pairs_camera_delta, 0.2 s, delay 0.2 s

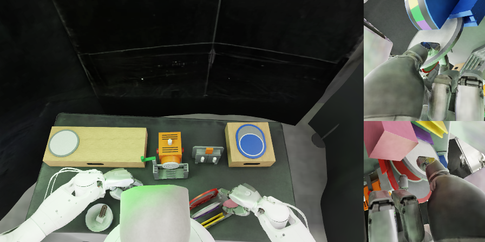R 168 331 1062, -49 41 77, 32 91 -28, 31, tips -49 -75 198, -46 -114 198, -26 -78 97, -6 -80 91, 13 -87 80. L -175 305 1072, 52 68 51, 55 -73 40, 4, tips -39 89 189, -40 101 189, -25 78 97, -4 81 92, 15 85 82. Camera 1220, 2 -48 -88

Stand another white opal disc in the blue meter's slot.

R: position x=+0 y=+0 z=+0 grip=+2 thumb thumb_x=+0 thumb_y=-1 thumb_z=+0 index index_x=+0 index_y=+0 index_z=+0 | L: position x=+0 y=+1 z=+1 rotation rx=+0.0 ry=+0.1 rz=+0.0 grip=-4 thumb thumb_x=+0 thumb_y=+0 thumb_z=+0 index index_x=+0 index_y=+0 index_z=+0
